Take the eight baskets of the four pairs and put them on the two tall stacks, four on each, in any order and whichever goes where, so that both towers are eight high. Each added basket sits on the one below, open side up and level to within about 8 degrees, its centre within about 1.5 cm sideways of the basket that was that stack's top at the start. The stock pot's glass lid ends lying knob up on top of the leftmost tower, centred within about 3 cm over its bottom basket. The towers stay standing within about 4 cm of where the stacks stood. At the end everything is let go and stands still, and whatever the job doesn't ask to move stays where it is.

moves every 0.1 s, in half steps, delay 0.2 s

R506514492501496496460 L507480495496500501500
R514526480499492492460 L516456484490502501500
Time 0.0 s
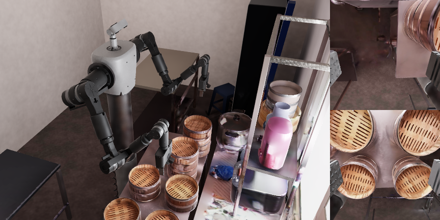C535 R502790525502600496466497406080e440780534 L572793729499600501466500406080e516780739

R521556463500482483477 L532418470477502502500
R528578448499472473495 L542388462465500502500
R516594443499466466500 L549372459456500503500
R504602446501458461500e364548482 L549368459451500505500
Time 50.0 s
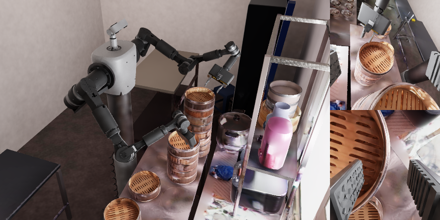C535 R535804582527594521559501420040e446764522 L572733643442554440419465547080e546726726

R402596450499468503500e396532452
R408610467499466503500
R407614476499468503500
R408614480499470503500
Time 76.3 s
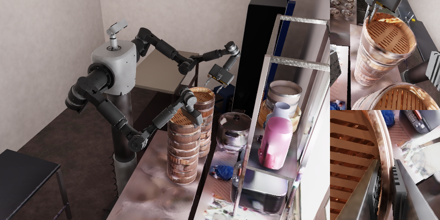C535 R547768592527594520560500420009e469752541 L572733643442554440419465547080e546726726

hold
R498502501500502500532 L515512514502496499500
R500500500500502500532 L530522525502492499500
R500476500500500500519 L556540546506482498500
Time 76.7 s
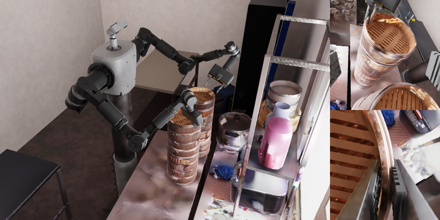C535 R547768592527594520559500419021e469752541 L573734644442555439418465546080e547727728

R500454500 L576556564509474497500
R501432491 L584564574512468498500
R500422481 L586566576514464497500
R495436444 L582570577515460495500
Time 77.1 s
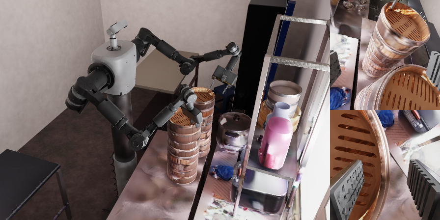C535 R546761590527594520559500420040e470748540 L588744656455560434411465529080e548733736

R490452412 L579572578515458495500
R491470420 L571580581515456495500
R495480444 L565584581518454496500
R499492473 L557592582518452496500
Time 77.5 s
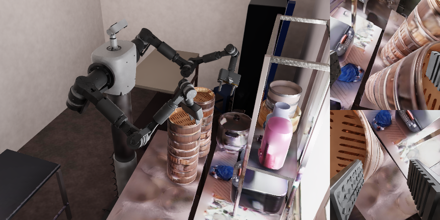C535 R545750577527594520559500420040e471742535 L606759672480569431406467494080e546744749

R501498491 L552592581517452494500
L548596581517452494500
L543598580518452496500
L541598579518454496500
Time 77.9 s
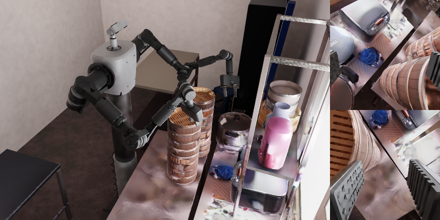C535 R545749574527594520559500419040e470741531 L619778689509578438414475455080e539758758

L541598579518456496500e454556508
L539598580518456496500e458550502
L537596574516458497500
L537596574514462497500
